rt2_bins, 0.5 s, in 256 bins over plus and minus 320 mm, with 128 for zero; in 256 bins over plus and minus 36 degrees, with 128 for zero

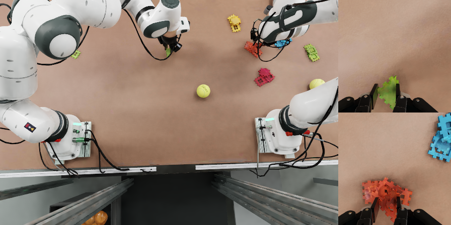R 419 -463 50, -2 -1 -100, -49 -87 2, 33. L 408 8 43, 0 1 -100, -57 -82 -1, 33. Camera -168 23 1052, 22 -1 -97, -3 -100 0

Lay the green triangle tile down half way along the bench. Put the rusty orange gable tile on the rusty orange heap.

0 128 128 124 128 128 128 255 128 128 123 128 128 128 254
